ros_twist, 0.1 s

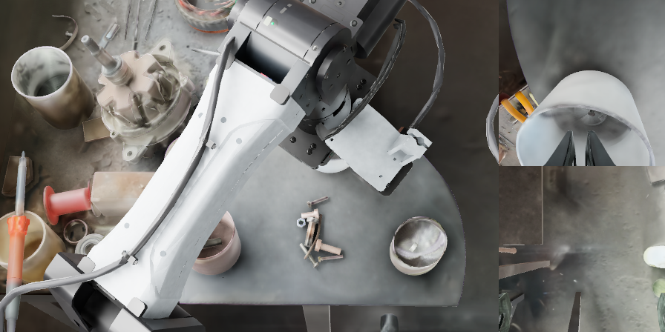R 277 -276 306, 47 0 -89, -2 -100 -1, 98. L 337 -4 251, 23 -8 -97, -75 62 -23, 10. Camera 3 -8 905, 41 12 -91, 3 -99 -11

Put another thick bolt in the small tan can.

right_twist: {linear: {x: 0.000, y: 0.000, z: 0.000}, angular: {x: 0.00, y: 0.00, z: 0.00}}
right_gripper: {position: 0.098}
left_twist: {linear: {x: -0.022, y: 0.007, z: 0.111}, angular: {x: -0.28, y: -0.20, z: 0.33}}
left_gripper: {position: 0.009}
